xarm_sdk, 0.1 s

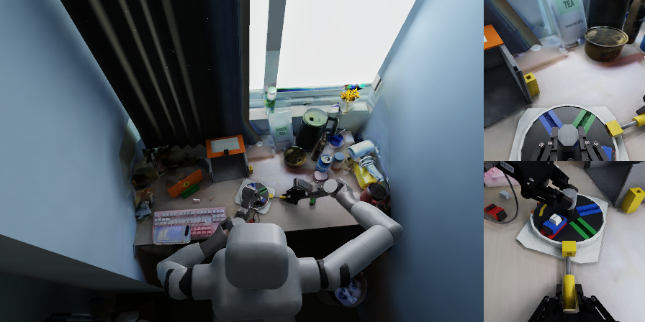R 422 -192 20, 11 80 -59, 99 -15 -1, 17. L 444 -42 61, 81 -41 -42, -45 -89 0, 26. Camera -105 27 1335, 50 -1 -87, -5 -100 -2
right.set_servo_cartesian([421.7, -192.1, 20.0, -179.1, -53.6, 80.8])
right.set_gripper_position(201)
left.set_servo_cartesian([444.2, -41.6, 61.3, 179.7, -65.0, -26.3])
left.set_gripper_position(314)

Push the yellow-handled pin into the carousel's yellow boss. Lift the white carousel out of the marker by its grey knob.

right.set_servo_cartesian([423.0, -185.4, 21.0, -179.5, -53.6, 81.3])
right.set_gripper_position(0)
left.set_servo_cartesian([444.2, -41.5, 61.4, 179.8, -64.9, -26.4])
left.set_gripper_position(150)
